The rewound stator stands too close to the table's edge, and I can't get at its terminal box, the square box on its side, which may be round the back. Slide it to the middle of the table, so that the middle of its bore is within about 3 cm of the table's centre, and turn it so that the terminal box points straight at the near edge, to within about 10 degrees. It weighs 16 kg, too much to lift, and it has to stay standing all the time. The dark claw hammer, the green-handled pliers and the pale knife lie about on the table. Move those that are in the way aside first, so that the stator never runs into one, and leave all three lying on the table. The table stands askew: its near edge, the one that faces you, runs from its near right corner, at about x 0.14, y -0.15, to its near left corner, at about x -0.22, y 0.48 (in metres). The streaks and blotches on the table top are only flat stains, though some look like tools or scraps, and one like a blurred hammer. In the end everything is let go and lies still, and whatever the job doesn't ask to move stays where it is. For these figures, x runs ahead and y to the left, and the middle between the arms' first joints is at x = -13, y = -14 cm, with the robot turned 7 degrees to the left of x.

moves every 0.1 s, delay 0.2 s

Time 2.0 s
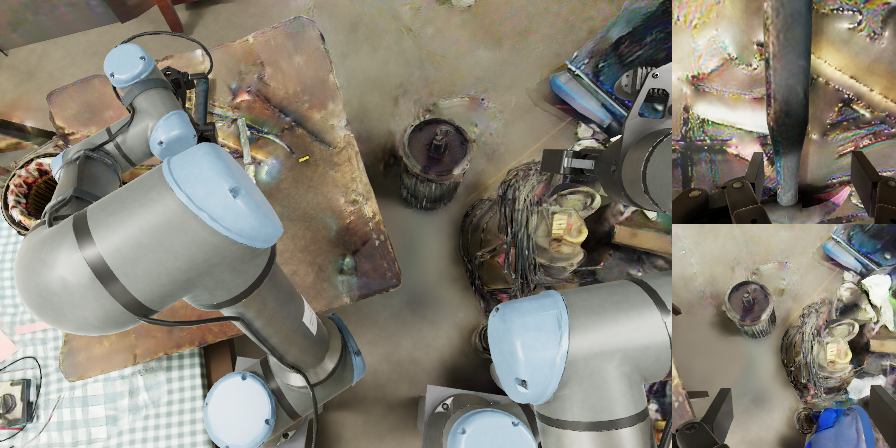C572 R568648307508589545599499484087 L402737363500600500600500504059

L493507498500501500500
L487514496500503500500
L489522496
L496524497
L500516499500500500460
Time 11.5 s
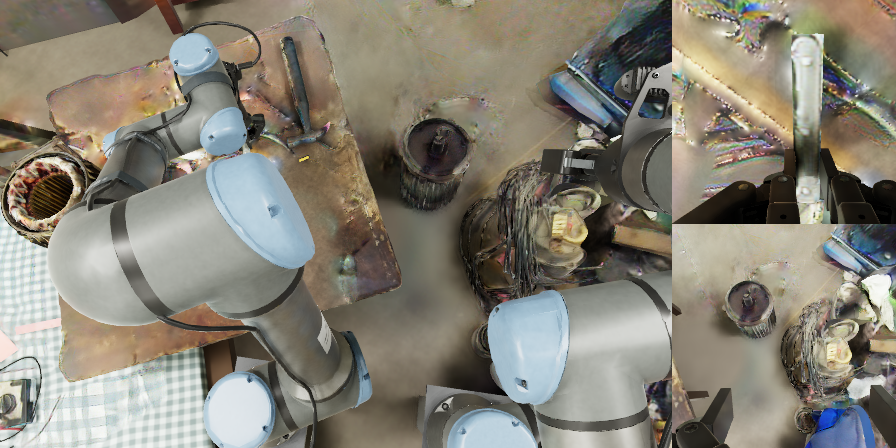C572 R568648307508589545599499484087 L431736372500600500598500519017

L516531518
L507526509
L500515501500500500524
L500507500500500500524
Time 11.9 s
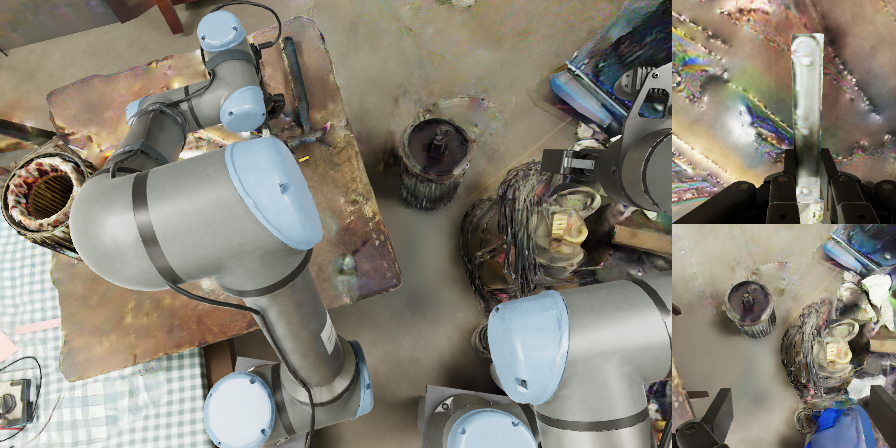C572 R568648307508589545599499484087 L438743380500600500598500522017

L500500500500500500524
L500500500500500500514
hold
hold
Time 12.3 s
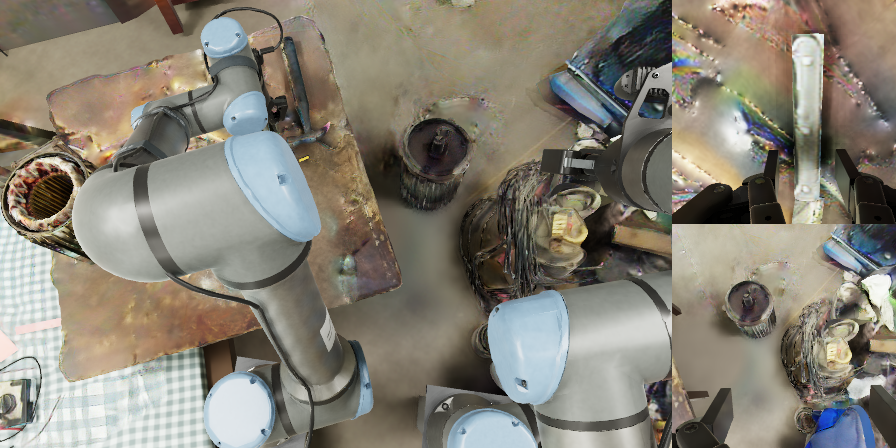C572 R568648307508589545599499484087 L438745380500600500598500522041

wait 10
L500488500
L500476500
L497458488501494500540
L495450476501488500540
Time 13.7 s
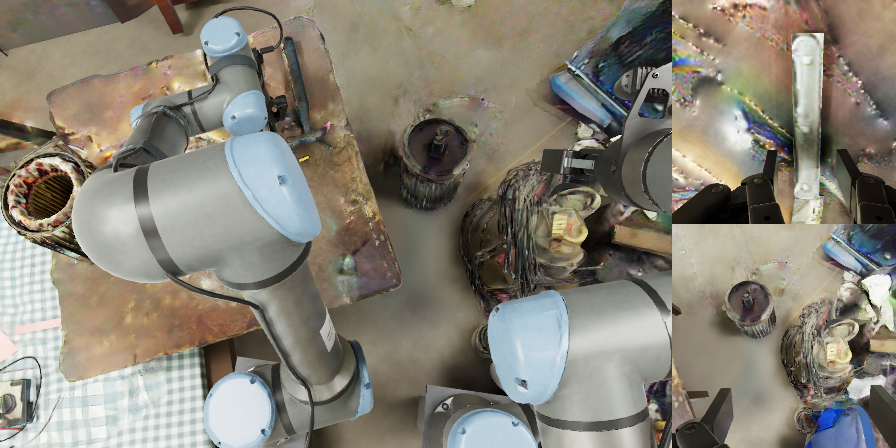C572 R568648307508589545599499484087 L438742380500600499598500522041

L490466451500477500540
L488488436500470500532
L485506424500465500518
L485506425501465501505
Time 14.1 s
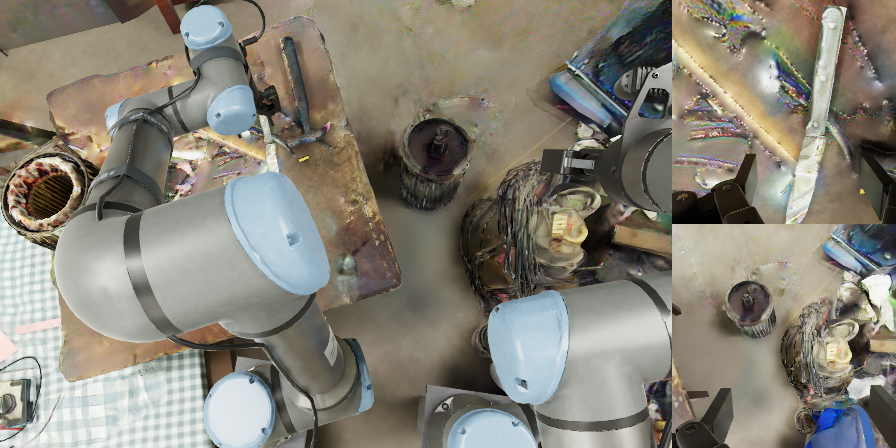C572 R568648307508589545599499484087 L435730365501600499589500545082

L485507426500465500500
L485507426500464500500
L485507428500465500500
L486507430500467501500
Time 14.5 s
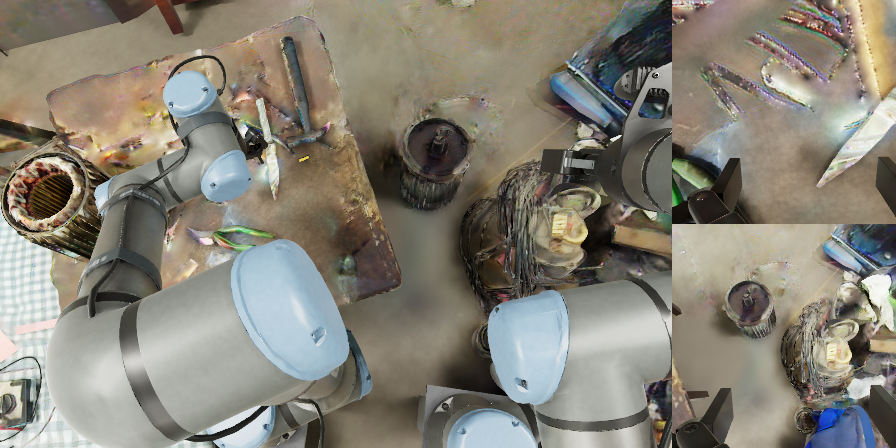C572 R568648307508589545599499484087 L430732338501600500561500579087

L489505447500475501500
L492503462500482500500
L497501484501492500500
L499501493500497500500
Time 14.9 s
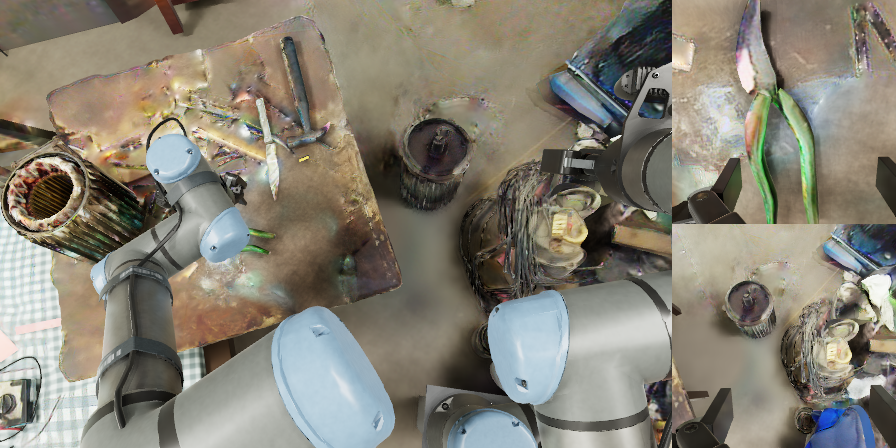C572 R568648307508589545599499484087 L425734317500600500531500595087

hold
hold
hold
hold
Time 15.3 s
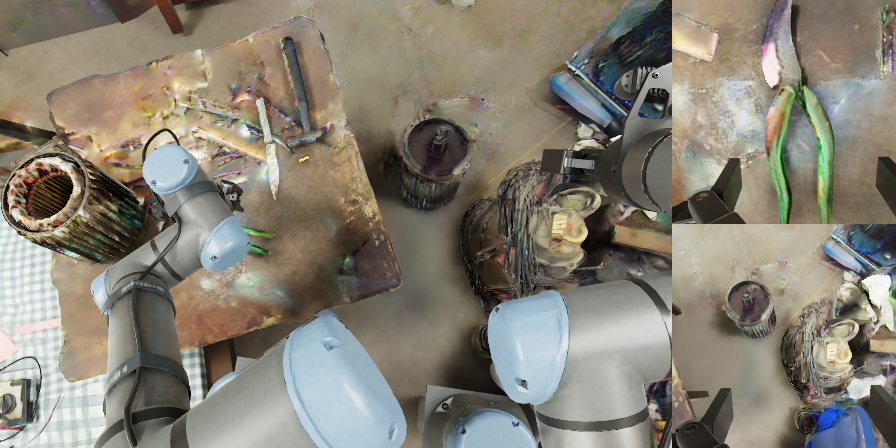C572 R568648307508589545599499484087 L425735316500600500529500596087

L499510499
L498521498500499500500
L498528498
L498527498
L499517499500499500460
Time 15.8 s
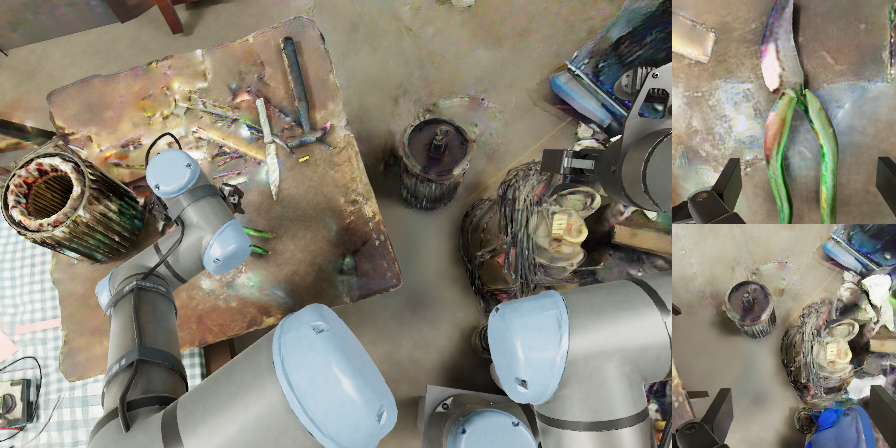C572 R568648307508589545599499484087 L425740315500600500528500596087

L499508499500499500460
L500501500500499500460
L500501500500500500460
L500501499500500500460
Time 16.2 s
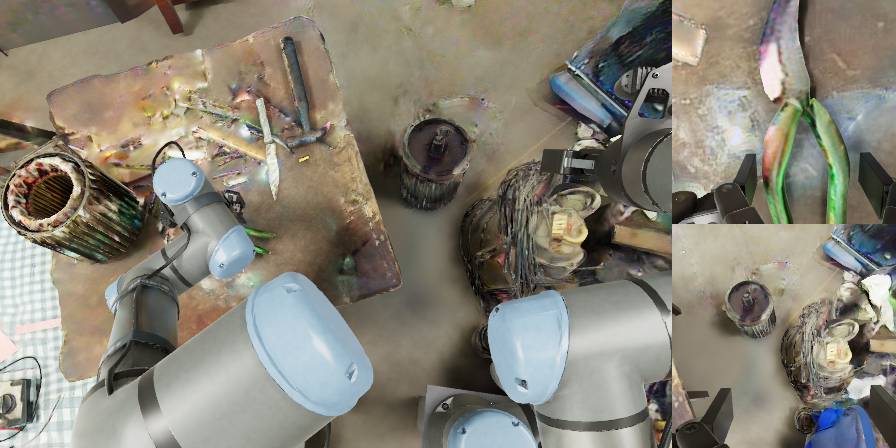C572 R568648307508589545599499484087 L424744315500600500527500596059

L500501499500500500460
L501501499500500500460
hold
hold
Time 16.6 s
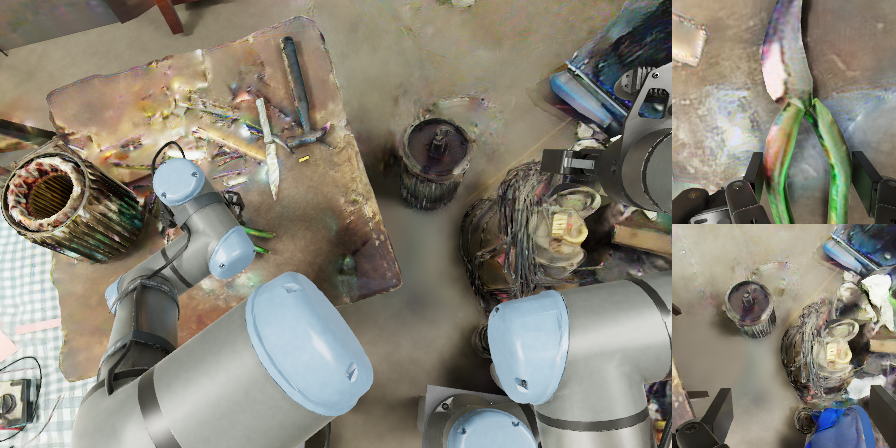C572 R568648307508589545599499484087 L424744315499600500527500596060

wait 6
L501488499
L501476499
L517460499500498500490
L533454497500496500490
L558467495500492500490
L569484493501490500490
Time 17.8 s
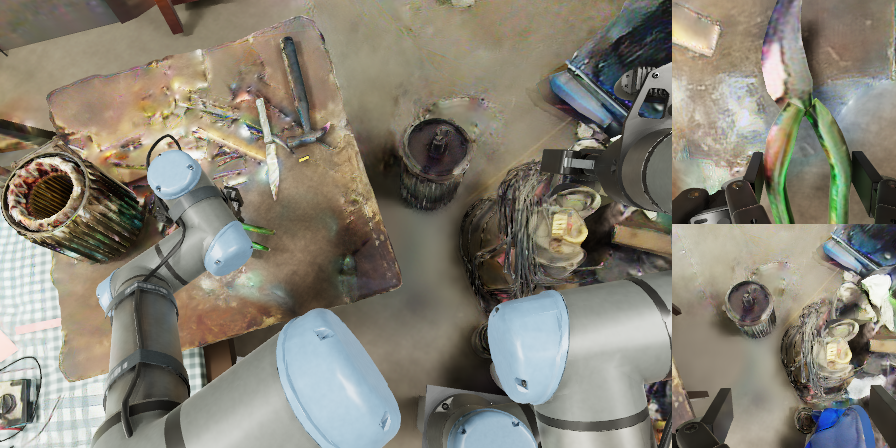C572 R568648307508589545599499484087 L430733314500600499525501597060

L574504492500490500490
L570510492500491500490
L547524495500494500490
L527535497500496500490
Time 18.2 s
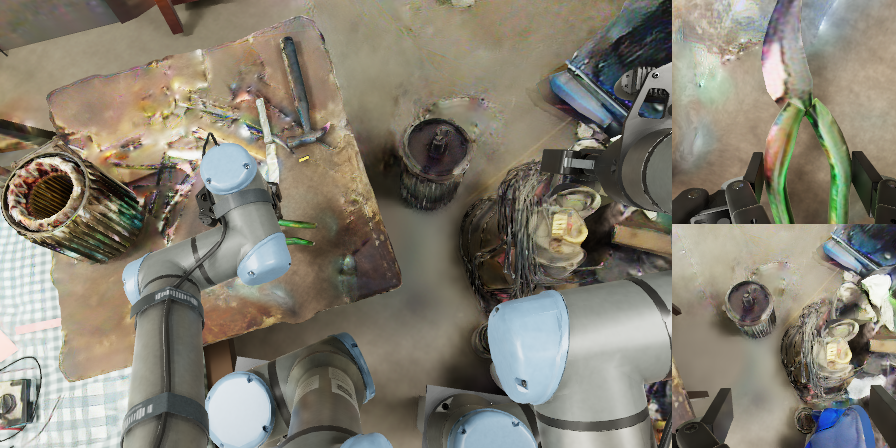C572 R568648307508589545599499484087 L455730312500600500513500599060

L507536499
L504530499
L500516499500500500523
L500508499500500500523
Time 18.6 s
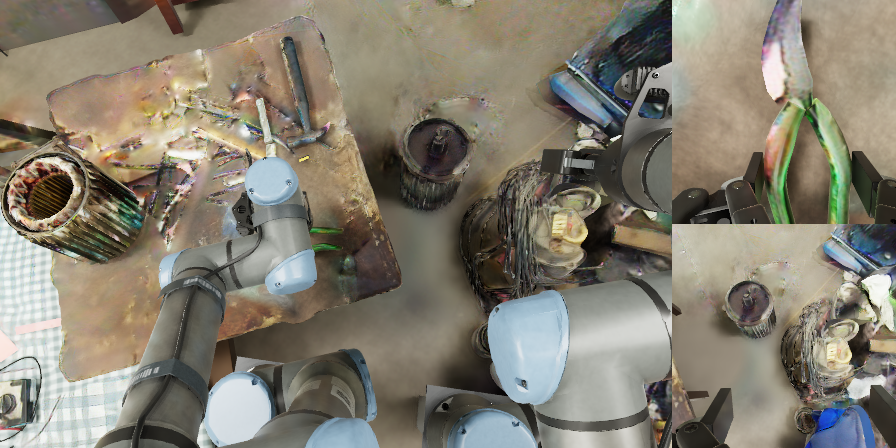C572 R568648307508589545599499484087 L461742311500600500509500600060

L500500500500500500523
L500500500500500500517
hold
hold
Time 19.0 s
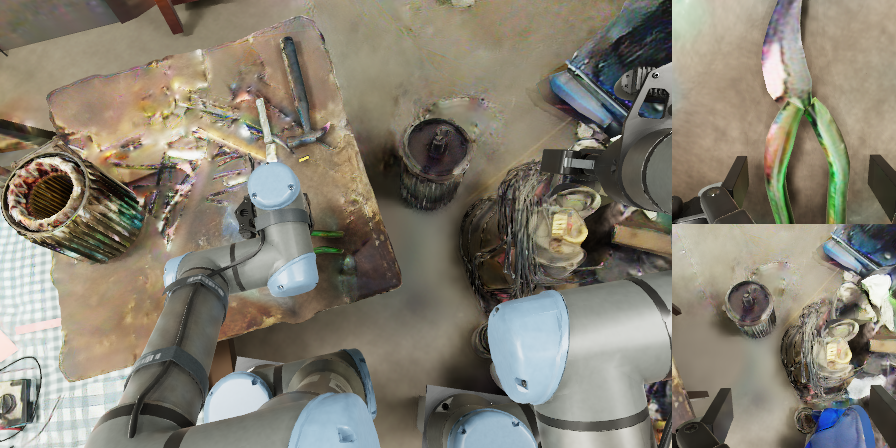C572 R568648307508589545599499484087 L461744311500600500509500600082

hold
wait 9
R491501508499496500460 L500488500
R482502516498492500460 L500476500
R463504531496484500460 L490455501500500500460
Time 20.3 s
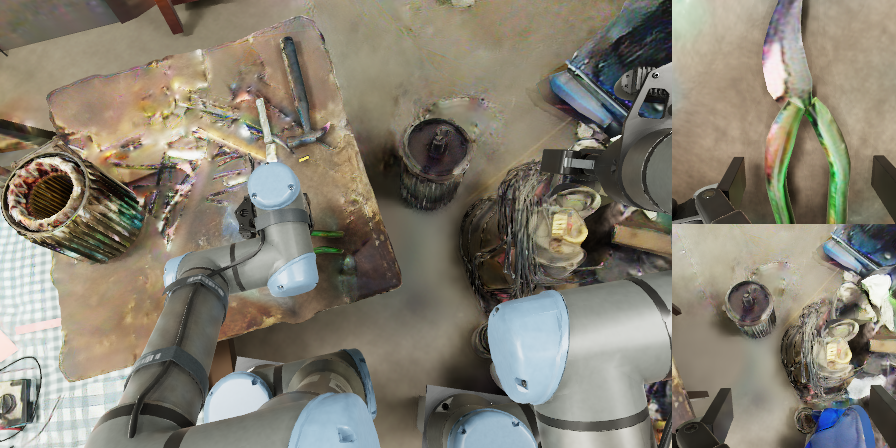C572 R568648308508589545599499484087 L461743311500600500509500600082

R452506540494479501460 L481443502500500500460
R442508548493475501460 L462440505500499500460
R442508549493475501460 L450447506500499500460
R441507550494474501464 L440453507500499500460
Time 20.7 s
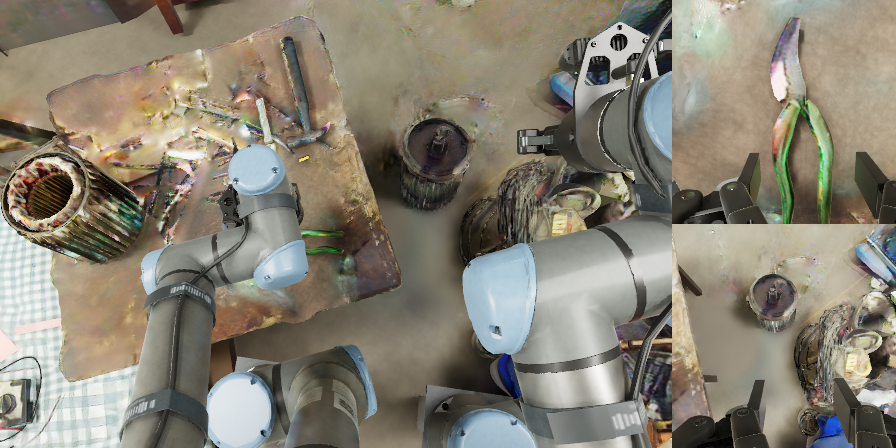C572 R552650321497592539600500508036 L456725312500600500509500600048

R441507550494474501480 L440453507500499500460
R440508548494474501493 L440454507500499500470
R439509546494474500500 L440454507500499500486
R436509542494473500500 L439454507500499500500
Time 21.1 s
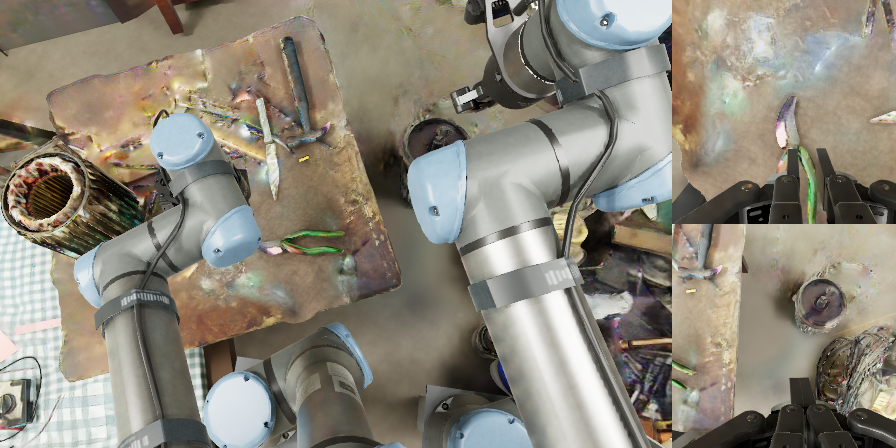C572 R531653339485595529592502540000 L434707315500600500507500600001

R435510540495472501500 L440454507
R432511535496471501500 L438457508500498500500
R432512533497471501500 L436460508
R429512527498470501500 L432469508
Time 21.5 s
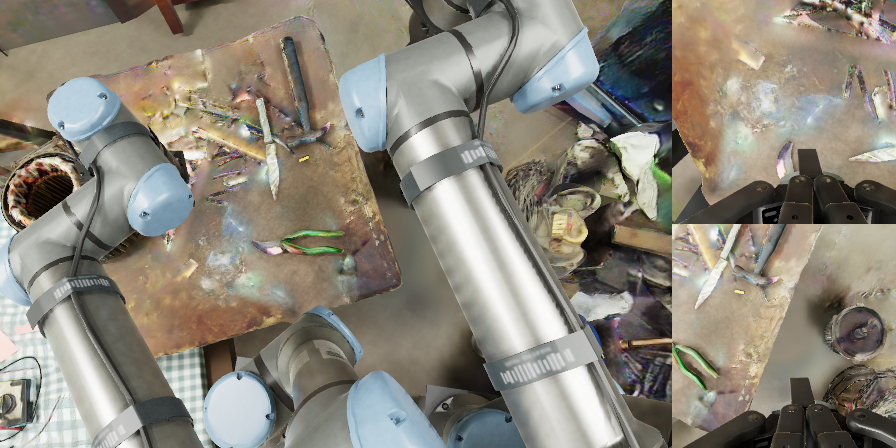C572 R507657353476596516572507569000 L411690318500600500506500600000

R428512525498470502500 L429474508500499500500
R427513520499470502500 L427485508
R426514518499470502500 L426491509500498499500
R426515514500470503500 L425500509
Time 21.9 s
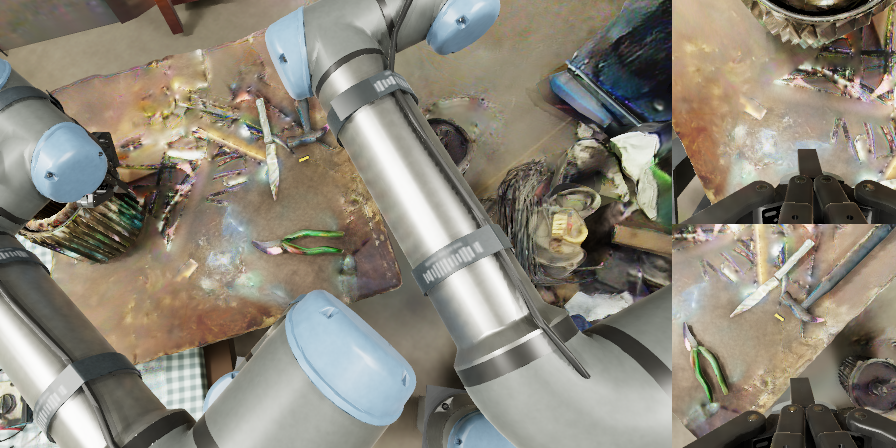C572 R484660362471596505546509588000 L389681320499600500504500600000

R425514513500469503500 L424503509500498500500
R428514511501470503500 L427506508
R429513511501471503500 L429506508
R447511507501479502500 L446505506500499499500
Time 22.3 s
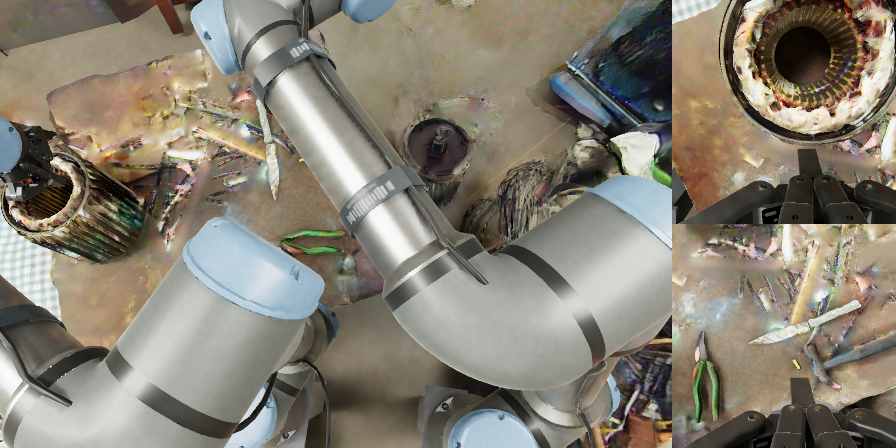C572 R454666368469595492504510599000 L359681324500600500502500600000

R462508505500485501500 L462504505
R484505502500493500500 L484503502
R492503502500497500500 L493502501
hold
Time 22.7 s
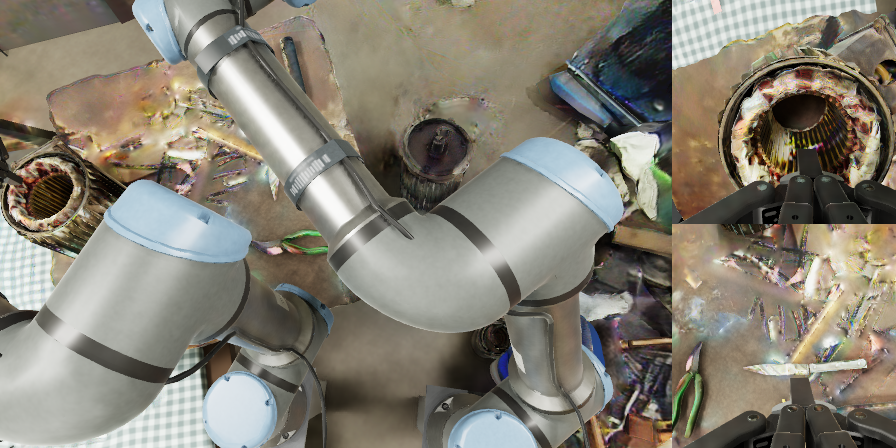C572 R438669370469594486482509598000 L343682326500600500501500600000

hold
hold
hold
R490501495500498501500 L494501493501495493500
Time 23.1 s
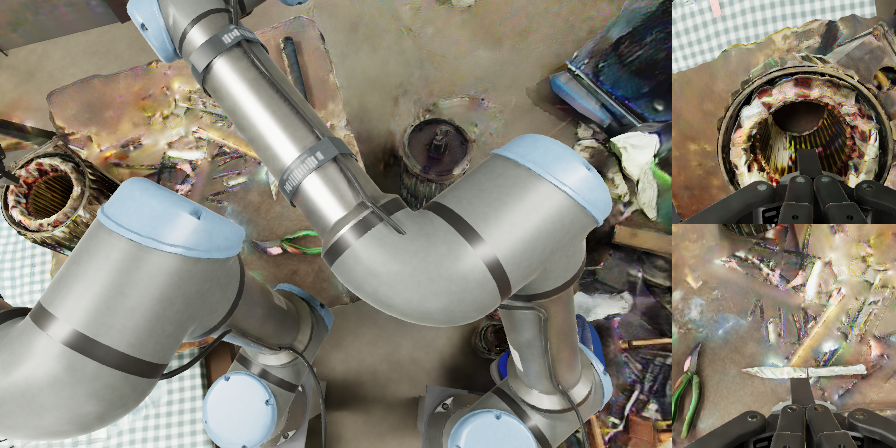C572 R438669370469594486482509598000 L342682326500600500501500600000

R480502491500496502500 L489502486502489487500
R461505483500492504500 L477502473504479475500
R450508479500490505500 L471503467505474468500
R440510474500489506500 L464502461506469462500
R439510474499489507500 L465502461506469461500
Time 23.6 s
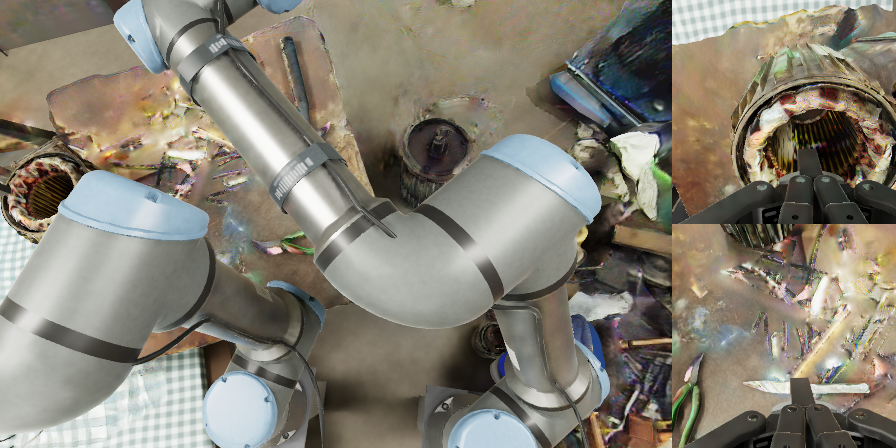C572 R427670365467593484474508596000 L336683318526596507479498598000

R439510474499488507500 L468507464505469461500
R439510474500488506500 L471513469505471462500
R439509473500488506500 L483528482504475464500
R439509473500488506500 L492539491503479467500
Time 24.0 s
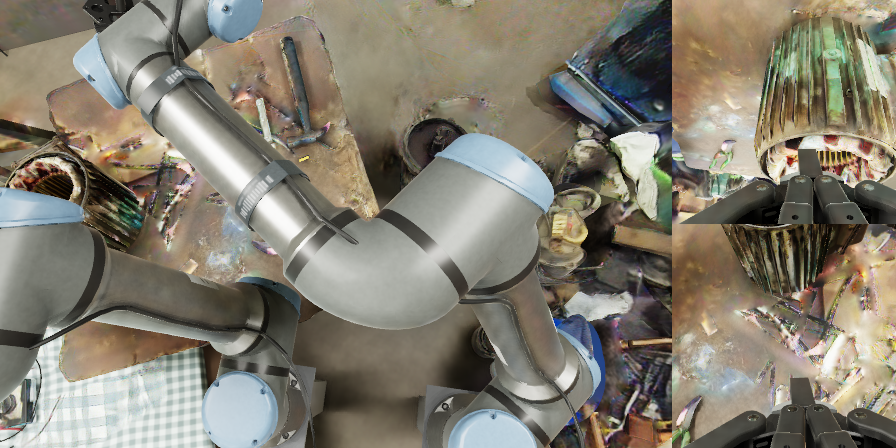C572 R405673355462590478460505591000 L324685304561573531445511583000

R439509474500488507500 L503548502502485472500
R438510474500488506500 L507548506501488476500
R438510474500489506500 L511546510501491479500
R438510474500488506500 L511544511500491480500
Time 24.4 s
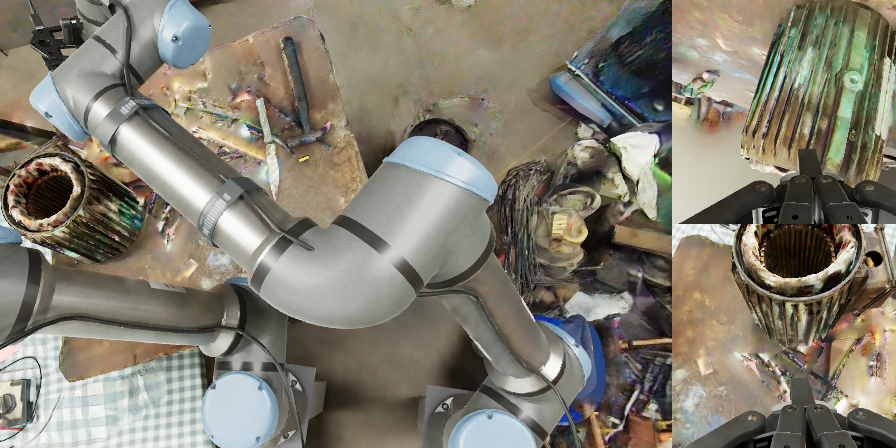C572 R383676345458587472446501584000 L323700303575545548436531570000

R440511474500489506500 L512530511500494487500
R440512474500488506500 L512517512500497493500
R453521477502491502500 L511505510
R463530481503494499500 L509501510
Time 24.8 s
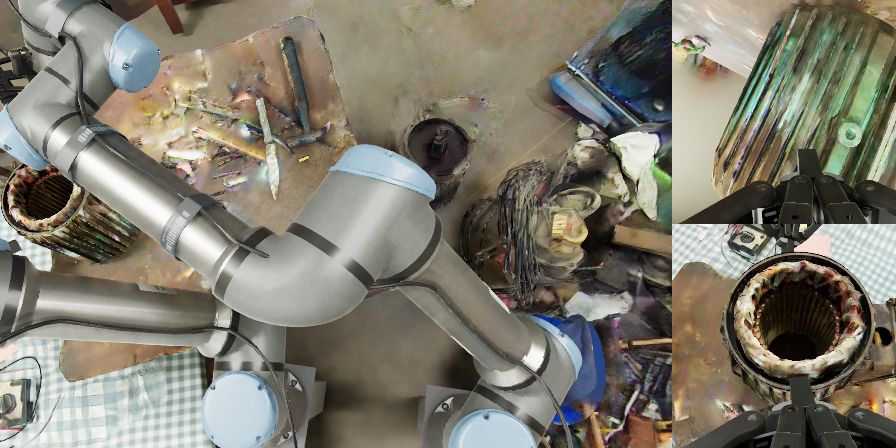C572 R361680336456583466435497576000 L327712307578531555437542565000

R480537489505498496500 L506500505
R487537493505499495500 L503499503
R497533497505500495500
R500526500504500495500
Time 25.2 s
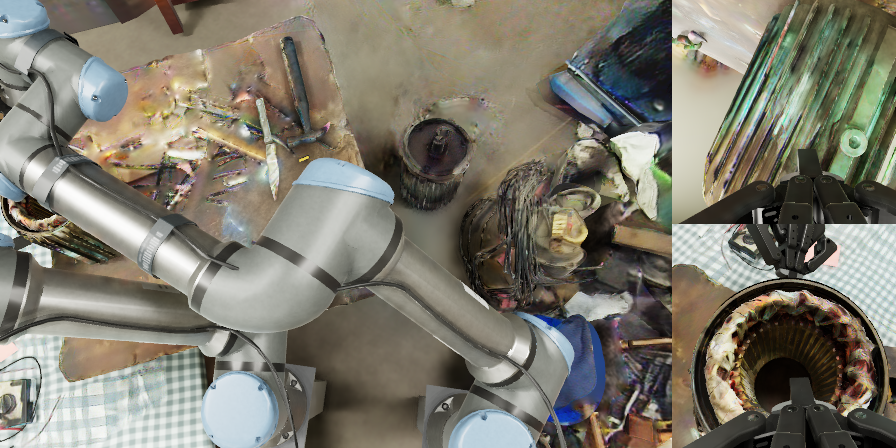C572 R351691330461586468431495572000 L330713310578531555437543565000

R505518504502501497500
R506506507
R505503505
R502498503
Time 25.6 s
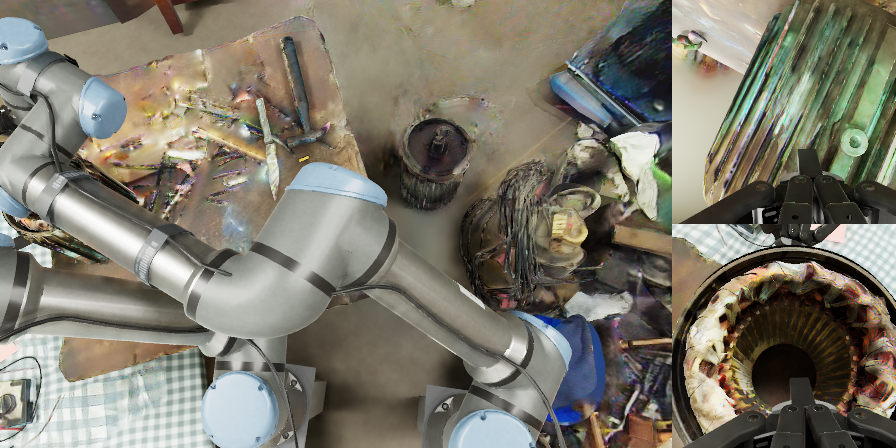C572 R351699331464589472431495572000 L330713310578531555437542565000

R502499502
R502499502
R502499502
R501499502
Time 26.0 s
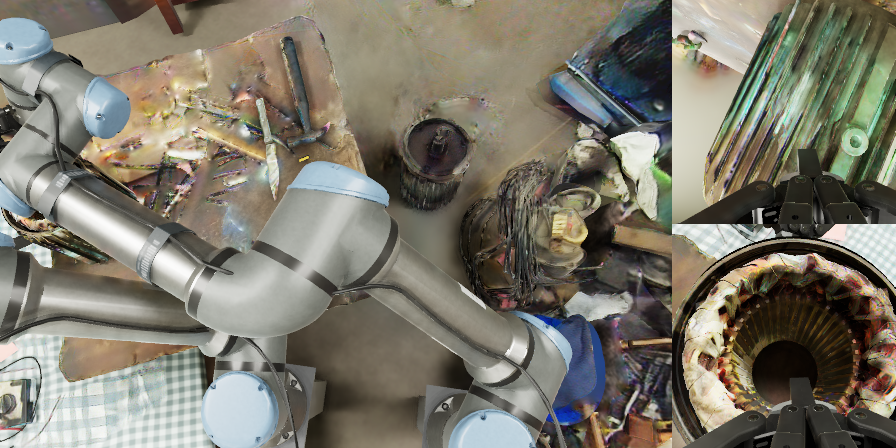C572 R352698331464589471431495572000 L330713310578531555437542565000

R501500502
R501500502
hold
hold
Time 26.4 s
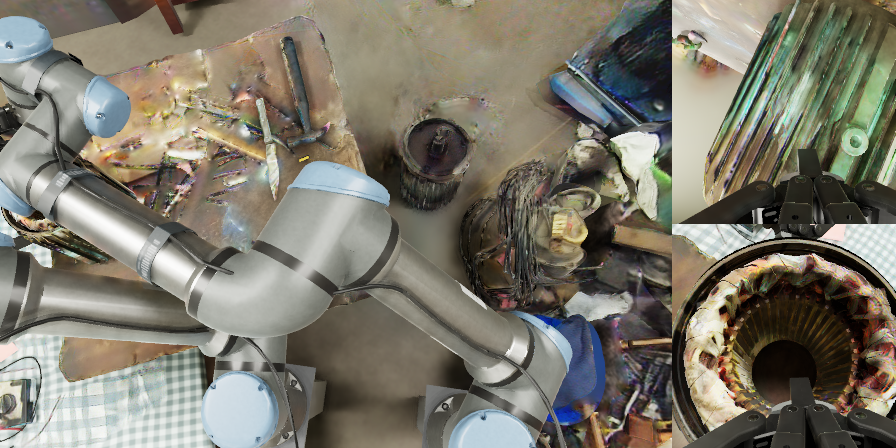C572 R352698331464589472431495572000 L330713310578531555437542565000

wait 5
R502501502
R502501503 L501500501
R503501503
R504501504 L502500502
R504502504
R504502504
R503502504
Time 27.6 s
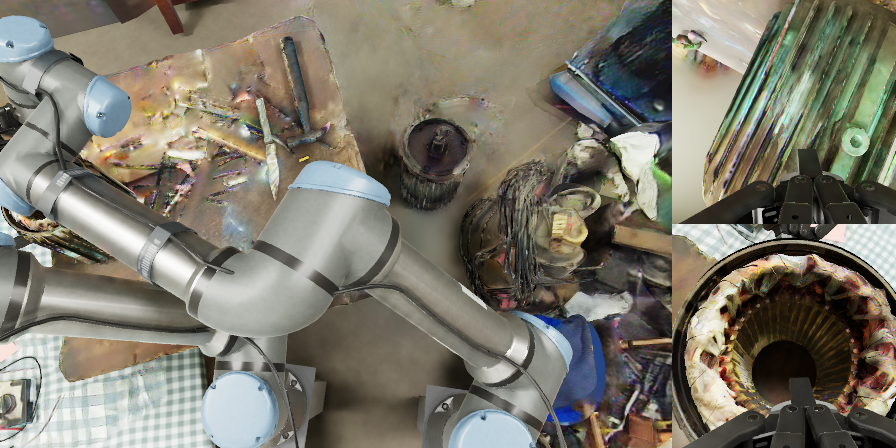C572 R352698331464589471430495572001 L330713310578531555437542565000

R503502504
R503502504
R503502504
R503502504
R503502504
R503503504
R503503504
R503503504
R503503504
R503503504
R503503504
R503503504 L501500501
R503503504
R503503504 L502500502
R503503504 L502500502
R503503504 L502500502
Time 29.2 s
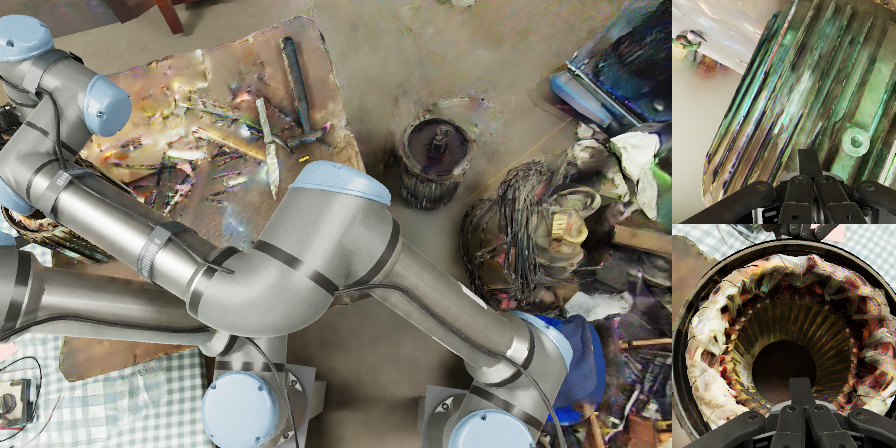C572 R352697332464589471431495572000 L330713310578531555437542565000

R503503503
R503503503
R502503503
R502503503
R502503503
R502503503
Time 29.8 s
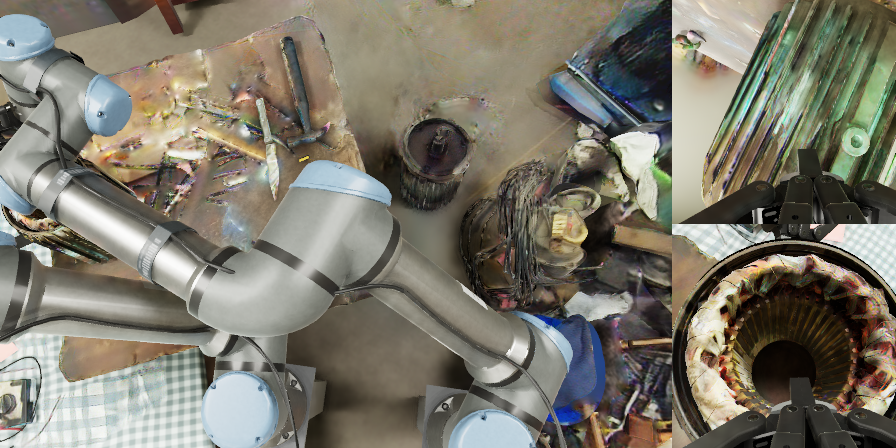C572 R352697332464589471431495572000 L331713310578531555437542565000

R502503503
R502503503
R502503503
R502503503
R502503503
R503503503 L501500502
R504503504 L502500502
R505504505 L504500504
R506503507 L505500505
R508504508 L506500507
R500500500500500500500 L500500500
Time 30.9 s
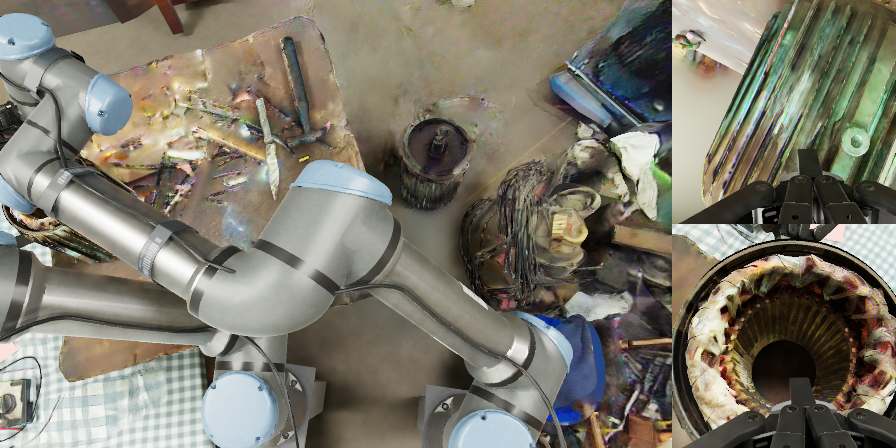C572 R353697332463589471431495572000 L331713311578531555437542565000

R500500500 L500500500
R495500495 L494499494
R495500495 L495501495
R498503498 L499503499
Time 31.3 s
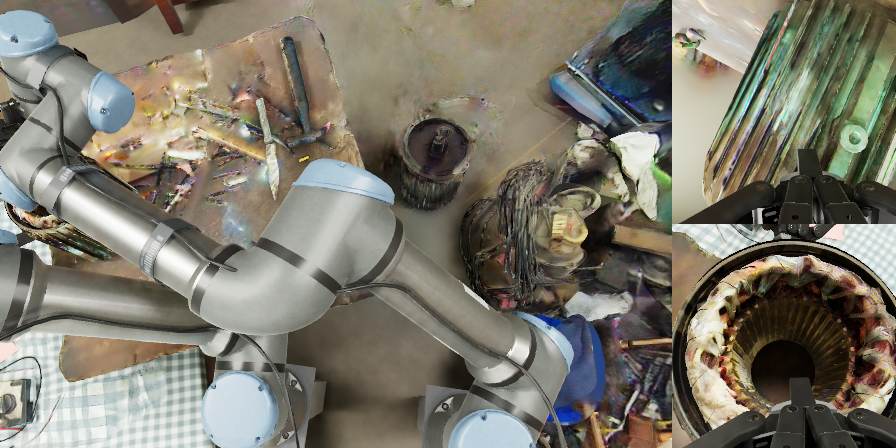C572 R353697333463589472431494572000 L331712311578531555437542565000

R504506504500499499500 L504504504
R505507505 L506503505
R505503505 L504501504
R506504506 L505500504
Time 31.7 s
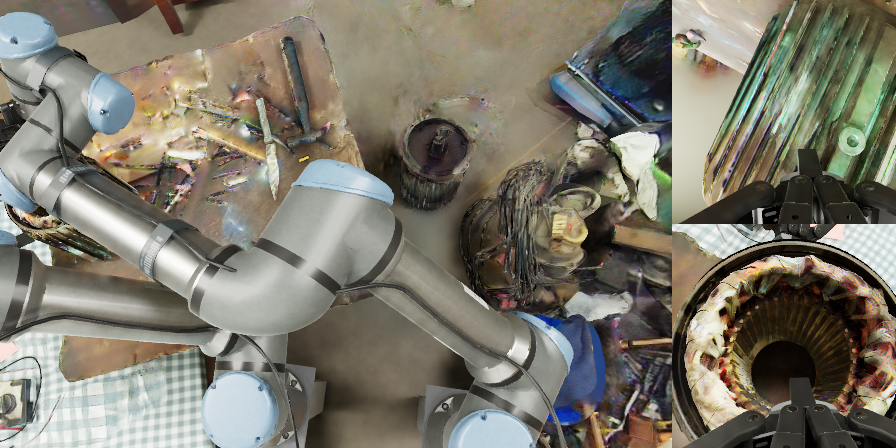C572 R353697333464589471430495571000 L332713311578531555437543565000

R508504508 L506500506
R510504510 L508500508
R500500500500500500500 L500500500
L500500500
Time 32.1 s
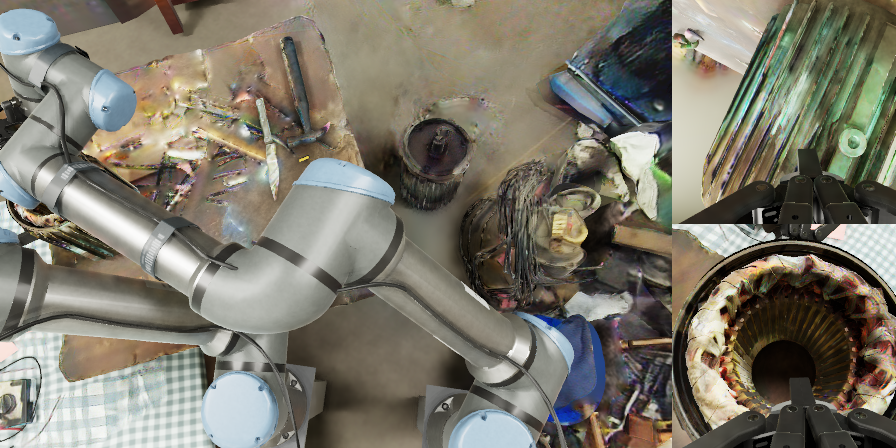C572 R354697334464589471430494571001 L332713312578531555437542565000

R494500494 L493499494
R494501494 L494500494
R495501495 L496502496
R502503501 L501502501
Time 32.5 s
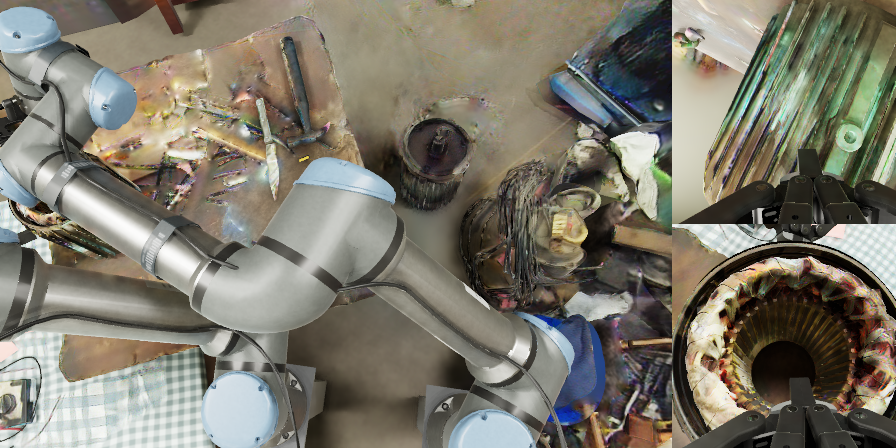C572 R354697333464589471430494571000 L332712311578531555437542565000

R505506504 L504502504
R506505505 L506502505
R504501505 L505501504
R506501507 L505500504
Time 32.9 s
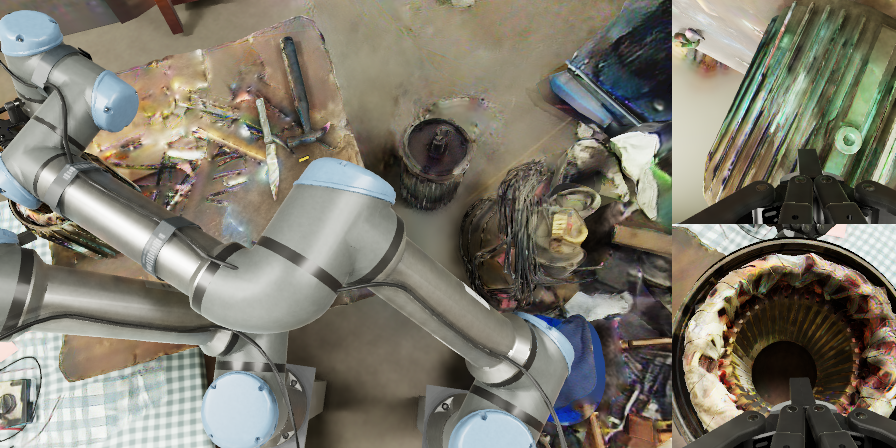C572 R354698334464589471430494571000 L333713312578531555437543565000

R508501509 L505500505
R510501510 L507500507
R511502511 L507500508
R511503510 L507500507
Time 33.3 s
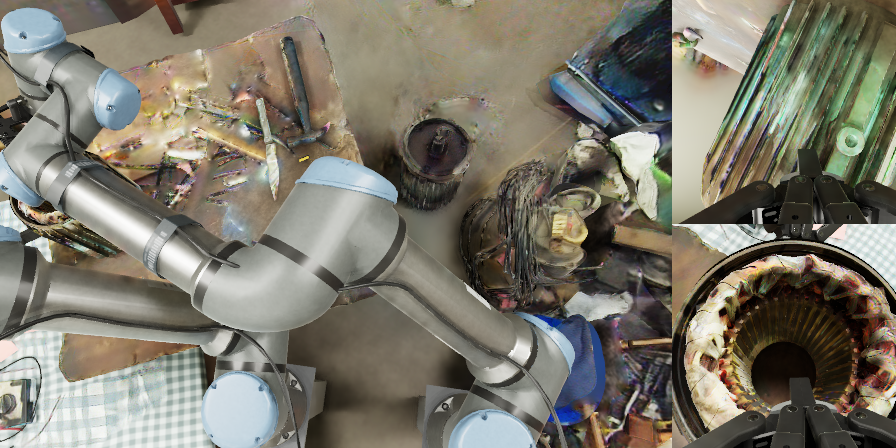C572 R356698335463588471429494571000 L334713314578531555437542565000

R510503510 L507500507
R500500500500500500500 L500500500
R500500500 L500500500
L499501498
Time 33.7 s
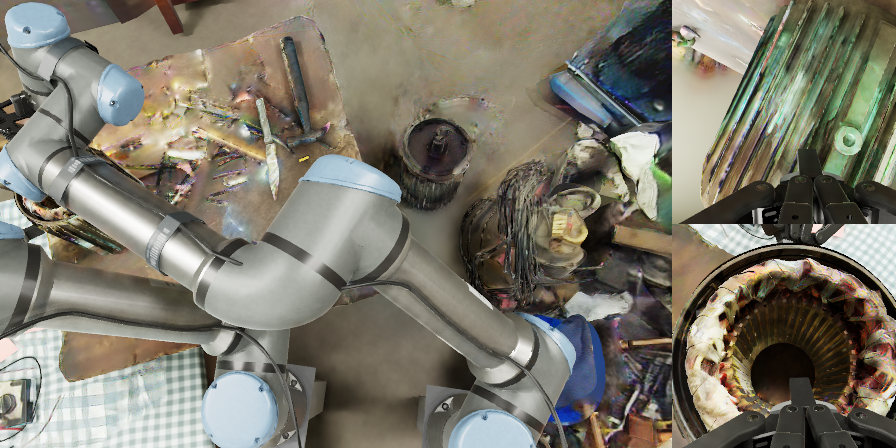C572 R357697336463588471430494571000 L335713315578531555437542565000

R498499499 L497501497
R499501498 L497501497
R502503501500501499500 L501501501
R506506505500502498500 L503500503
